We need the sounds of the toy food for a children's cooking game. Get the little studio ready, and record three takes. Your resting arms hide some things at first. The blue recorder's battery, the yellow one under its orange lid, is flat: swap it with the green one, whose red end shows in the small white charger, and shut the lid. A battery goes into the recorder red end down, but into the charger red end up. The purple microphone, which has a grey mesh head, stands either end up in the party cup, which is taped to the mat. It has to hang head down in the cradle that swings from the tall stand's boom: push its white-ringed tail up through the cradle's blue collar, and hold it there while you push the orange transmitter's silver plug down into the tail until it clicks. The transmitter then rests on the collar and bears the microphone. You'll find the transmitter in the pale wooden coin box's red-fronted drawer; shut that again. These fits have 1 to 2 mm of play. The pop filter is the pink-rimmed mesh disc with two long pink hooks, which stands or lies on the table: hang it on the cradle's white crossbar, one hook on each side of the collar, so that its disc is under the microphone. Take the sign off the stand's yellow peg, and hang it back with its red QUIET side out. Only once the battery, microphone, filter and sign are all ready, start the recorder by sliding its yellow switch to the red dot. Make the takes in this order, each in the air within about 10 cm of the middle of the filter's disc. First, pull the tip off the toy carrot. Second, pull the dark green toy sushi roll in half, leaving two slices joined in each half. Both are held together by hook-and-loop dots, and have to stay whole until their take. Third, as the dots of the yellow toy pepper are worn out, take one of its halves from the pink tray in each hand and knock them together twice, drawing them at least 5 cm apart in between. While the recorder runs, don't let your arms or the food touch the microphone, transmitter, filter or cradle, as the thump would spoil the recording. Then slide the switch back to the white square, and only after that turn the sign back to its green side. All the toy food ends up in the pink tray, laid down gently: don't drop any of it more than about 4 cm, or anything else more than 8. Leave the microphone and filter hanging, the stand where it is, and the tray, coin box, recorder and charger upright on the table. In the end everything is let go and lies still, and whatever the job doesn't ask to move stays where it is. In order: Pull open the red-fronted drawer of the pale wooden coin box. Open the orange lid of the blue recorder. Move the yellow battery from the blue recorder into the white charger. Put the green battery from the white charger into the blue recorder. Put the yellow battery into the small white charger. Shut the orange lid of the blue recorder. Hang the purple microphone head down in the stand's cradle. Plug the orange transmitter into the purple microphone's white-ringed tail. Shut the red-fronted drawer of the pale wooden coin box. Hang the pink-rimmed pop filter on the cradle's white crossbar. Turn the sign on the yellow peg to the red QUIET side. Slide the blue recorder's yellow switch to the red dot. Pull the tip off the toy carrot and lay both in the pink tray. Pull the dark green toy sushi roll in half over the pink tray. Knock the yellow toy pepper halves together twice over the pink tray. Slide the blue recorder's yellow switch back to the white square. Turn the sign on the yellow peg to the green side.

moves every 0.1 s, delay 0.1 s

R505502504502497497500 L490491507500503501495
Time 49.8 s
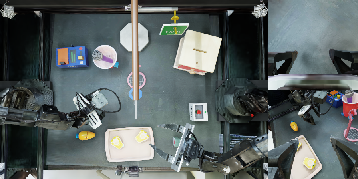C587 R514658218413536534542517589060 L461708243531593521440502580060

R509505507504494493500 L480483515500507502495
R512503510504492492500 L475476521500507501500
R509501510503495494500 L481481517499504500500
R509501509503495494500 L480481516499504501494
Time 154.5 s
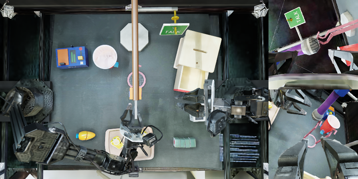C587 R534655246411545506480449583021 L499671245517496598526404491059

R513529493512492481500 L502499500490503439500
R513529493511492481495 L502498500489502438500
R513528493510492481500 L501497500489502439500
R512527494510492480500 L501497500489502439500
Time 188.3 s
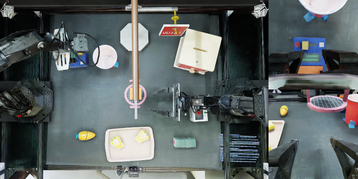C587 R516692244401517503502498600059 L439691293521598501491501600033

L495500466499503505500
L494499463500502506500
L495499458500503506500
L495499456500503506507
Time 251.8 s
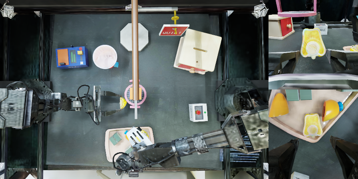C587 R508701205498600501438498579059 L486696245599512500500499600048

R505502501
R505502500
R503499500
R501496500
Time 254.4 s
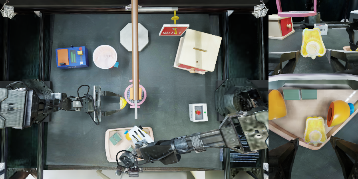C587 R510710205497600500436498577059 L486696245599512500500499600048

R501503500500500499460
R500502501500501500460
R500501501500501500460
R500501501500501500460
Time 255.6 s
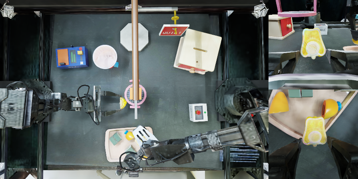C587 R510701206480598496437490577046 L486696245599512500500499600048

R501483507494499525490
R503487512493501524490
R504489517493501524490
R505491521492502524490
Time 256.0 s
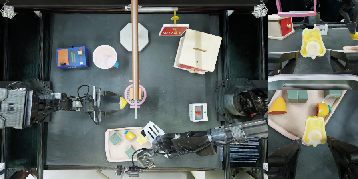C587 R511697209454588489441478578046 L486696245599512500500499600048

R505493524491503524490
R505494525490503523490
R506495525490502522490
R506499526490503521490
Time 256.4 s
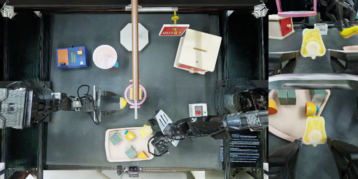C587 R514696217432571482450472582046 L486696245599512500500499600048

R506502526489504520490
R504502527487505519490
R503503528486506517490
R501502529485506516490
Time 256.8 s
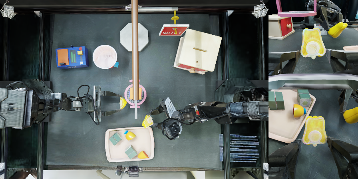C587 R515696226416549478461473588046 L486696245599512500500499600048

R501502527485506515490
R501502518489504510490
R501502514490503509490
R501503513489503508490
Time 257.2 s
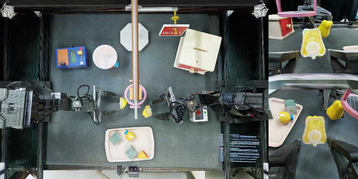C587 R515696235408531478471481594046 L486696245599512500500499600048

R501503515489504508490
R501502512492503505490
R501502509493502504490
R502503507493501504490
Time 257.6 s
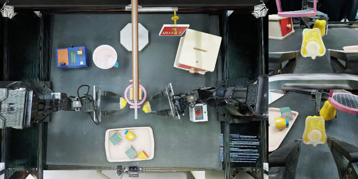C587 R514696239404520479476489596046 L486696245599512500500499600048

R501502509493502505490
R501501509493502505490
R500501509493501505490
R499500508494501505490
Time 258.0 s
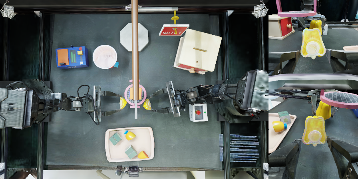C587 R514697242403513479478495598046 L486696245599512500500499600048

R499501505497501503490
hold
hold
hold
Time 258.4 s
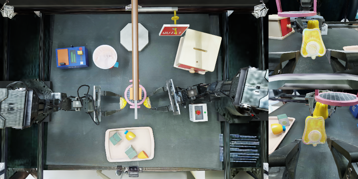C587 R514697243403509480480497598046 L486696245599512500500499600048

hold
hold
hold
hold
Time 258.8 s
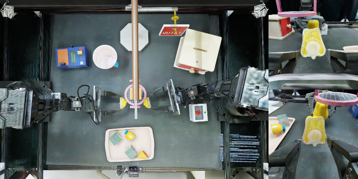C587 R514697243402509480480498598046 L486696245599512500500499600048

R488501500 L512500499
R476501501 L524500499
R470502501 L532500500
R470502499 L533500501
R481501498 L522500501
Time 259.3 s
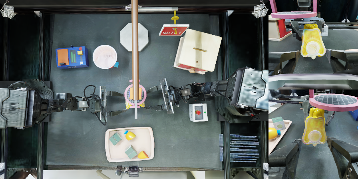C587 R507697245402509480480498598046 L494697245599512500500500600048

R491500498 L511500501
R508495498 L493495501
R521492498 L479493501
R532492498 L469494502
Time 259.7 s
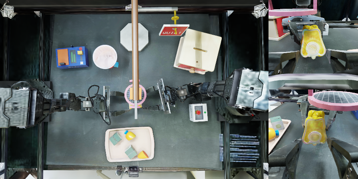C587 R506698244403510480479499598046 L495698245599513500500500600048

R535493499 L466496501
R524495501 L477496500
R512496501 L489496499
R490497501 L511498498
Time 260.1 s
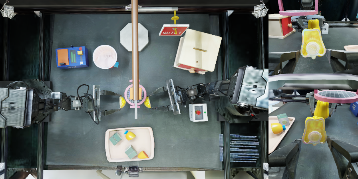C587 R515697244403509480479499598046 L486697246599512500500499600048

R474498501 L527499497
R465498501 L536499497
R464499498 L537499498
R478500498 L524500499
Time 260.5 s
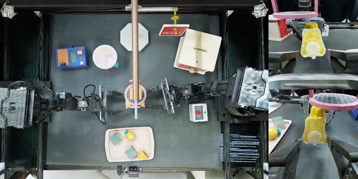C587 R507697245402509480480498598045 L494696245599512500500500600048

R490500498 L511500500
R507494495 L494494498
R521492492 L479493495500500497490
R525493490 L476493494
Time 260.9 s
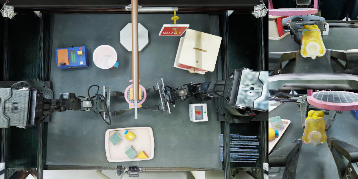C587 R506698244402510480480499598045 L495698245599513500500500600048

R525493481502498496490 L477494484501503503490
R524493473504496490490 L478495478502505508490
R518491462506493486490 L483495471504509512490
R512492458507491484490 L486497468505511515490
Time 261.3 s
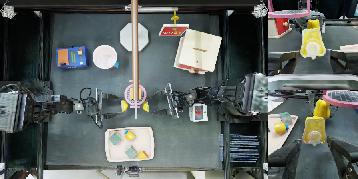C587 R513697238404517478477497597045 L487696240598518497503499600048

R508494469505493489490 L492498477504508511490
R505495470505495489490 L495496475504508511490
R500495467505495487490 L499494472505509511490
R498493467504495489490 L501492474504509509490
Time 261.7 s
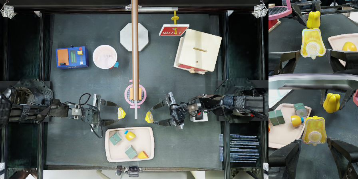C587 R516696226410535472469495595045 L484696232594533490513495599048

R496493466504495488490 L501493473504510509490
R495493464505497486490 L500494472505510511490
R495493469504497489490 L500495475505509509490
R494494466504498487490 L499495473505510510490
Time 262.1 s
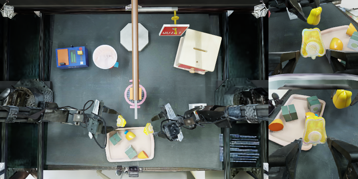C587 R516696214419551470463495593045 L484695224587546482524492597048

R490495465505500484490 L500495472506511511490
R492494470504500488490 L500494477504509508490
R493497468505500486490 L500494475505509509490
R492500467506502482490 L500494471507511511490
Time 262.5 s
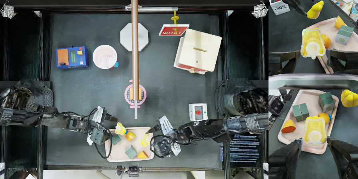C587 R513695204430566473462497592045 L483696217578559477535489593048

R494499474505501487490 L499496466508513515490
R497497485503499495490 L498498466508513516490
R497496495 L498498468509512516490
R497496498 L498498470511514515490
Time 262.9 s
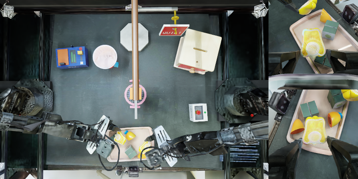C587 R512696197439576477462498593045 L482696208562574473550490586048

R497496498 L498497470511514515490
R497496498 L498496470509513515490
R498497499 L498496470509513515490
R499498500 L498495472508512513490
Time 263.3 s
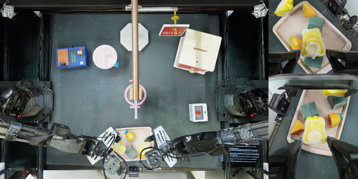C587 R512696197439576477463499593045 L481697199542588476564490576048

L500495479505509509490
L500497483505508509490
L500500485506507510490
L499500485506507509490
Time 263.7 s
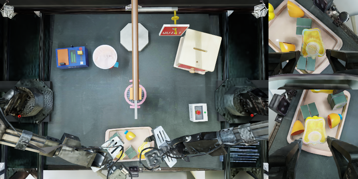C587 R512696197439576477462498593045 L480698194526594480573494568048

L499500488505506508490
L500500492504505506490
L501500495503504505490
L501500495503503504490
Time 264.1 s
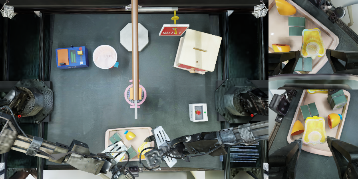C587 R512696197439576477462498593045 L479700192515598486577498564048

L500501495503503505490
L500500495503503505490
L501498495502503503490
L502495495
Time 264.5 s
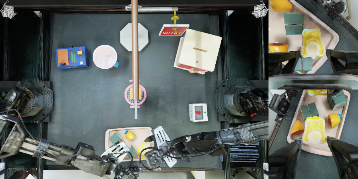C587 R512696197439576477462498593045 L478702192507599490578501563048

L502495494
L502495495
L502494495
L501495496
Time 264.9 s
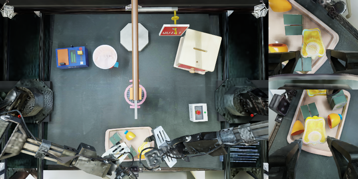C587 R512696197439576477462498593045 L479702192507599490578501562048

L501496497
L500498498
L501498499
hold
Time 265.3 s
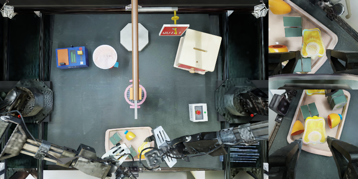C587 R512696197439576477462498593045 L479701191507599490579501561048

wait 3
L498509501
L495519501500500501490
L495524502
L494526503
L498522502
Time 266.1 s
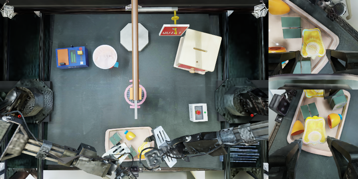C587 R512696197439576477462498593045 L479705190508599489579500561048

L500518500500500501490
L499514500
L498509501
L496507502
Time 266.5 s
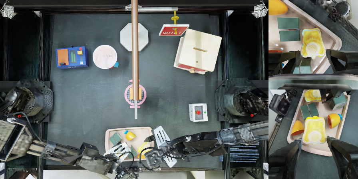C587 R512695197439576477462498593045 L480708190508599488579500561048

L496507503
L496507503501499501514
L497505502501499501513
L498503501501500501511
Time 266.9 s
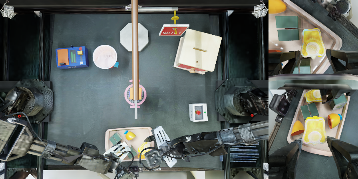C587 R512695197439576477462498593045 L479710190508599489579501561054

L499502501
hold
hold
hold
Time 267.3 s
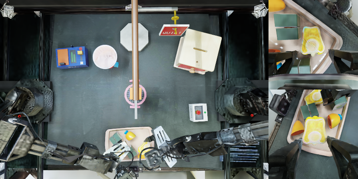C587 R512695197439576477462498593045 L479710191507599489579501561059

L502485499499499499500
L504470498498499497500
L507456497498500496500
L508463496497500496500
R497500501503499495490 L499468507498495497500
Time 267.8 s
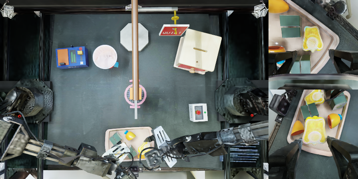C587 R512695197439576477462498593045 L479704191507599489579501561059

R494500503505498490490 L490471518499491498500
R493501504506498487490 L486470524499490498500
R495506506505499486490 L485479531499490498494
R497508505506499486490 L484487537499489498494
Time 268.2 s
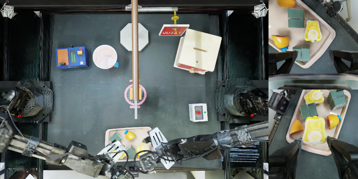C587 R510694197447583479459496591045 L475695195510599489573500568058

R498509505506499485490 L483491540499489498500
R498508503504499489490 L489494529499492498500
R499509503504498489490 L488495530499492498500
R500510502505498488490 L485495532499492498500
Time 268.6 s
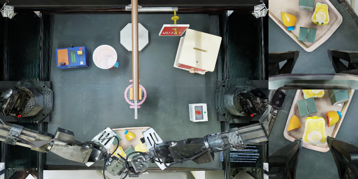C587 R509695198460590484456497590045 L469692206512599490566500576054

R501511503506498486490 L483494538499490498500
R500509502505499490490 L488496530500492498500
R501510502505498490490 L487496530500492498494
R502510503505498488490 L484496532500491499494
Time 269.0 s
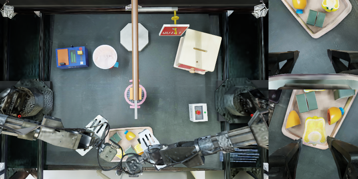C587 R509697198472595488454497589045 L463691217515598490558499581053

R504511503506497486490 L482496538499490499500
R503509503505498489490 L488498529499492499500
R502507502503500494490 L488498530500492499500
R500504501 L486498533500492499500
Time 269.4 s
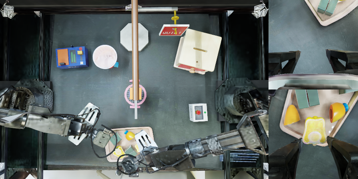C587 R510700199484599493451498587045 L458689227517598491550499587049

R501504501 L484498540500491499500
R501503500 L488499531500492499500
R501503500 L490500531500492499493
R500503501 L490500534499492500493
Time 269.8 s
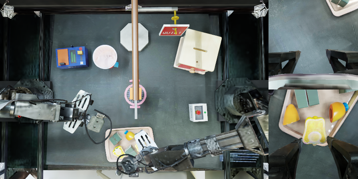C587 R510700199485599494451498587045 L453688238520598493541498591047

L490500541499490499500
L492501532499492500500
L492501531500493500500
L493501534500492500500
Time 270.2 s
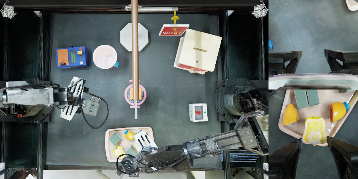C587 R510701199486599494451498587045 L451687250522597494532498595042

L492501542500490500500
L493502532499492500500
L494501532499493500494
L495500535499492499494
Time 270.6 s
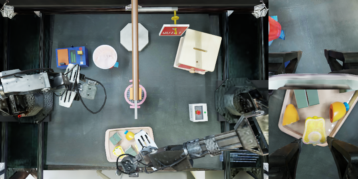C587 R510701199486599494451498587045 L448687262523597496523498597041

L495499542499490499500
L498500534499492500500
L498498534499492499500
L498498537500492499500
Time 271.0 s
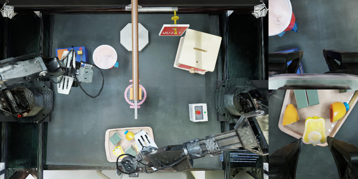C587 R510701199486599494451498587045 L446687274524597498514499599037

L496498543500490499500
L497498534500492499500
L497498535499492499494
L497499536499493499494
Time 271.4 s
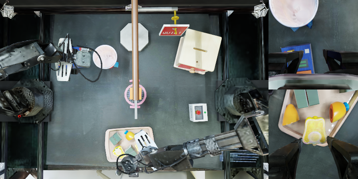C587 R510701199486599494451498587045 L444686285525597500505499600036

L496499538499492499500
L496499532500493499500
L498499522500495499500
L499505513500497499500
